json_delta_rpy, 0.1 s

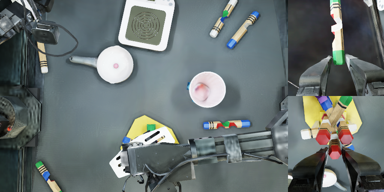R -70 37 149, -1 0 -100, -54 84 0, 22. L 328 242 258, 73 -59 -34, -34 11 -93, 21. Camera 7 -5 863, 7 6 -100, 0 -100 -6

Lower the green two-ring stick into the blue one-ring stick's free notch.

{"right": {"grip": 0.00}, "left": {"position": {"x": -1.9, "y": -2.8, "z": -0.3}, "rotation": {"roll": 0.0, "pitch": -0.1, "yaw": -0.8}, "grip": 0.00}}
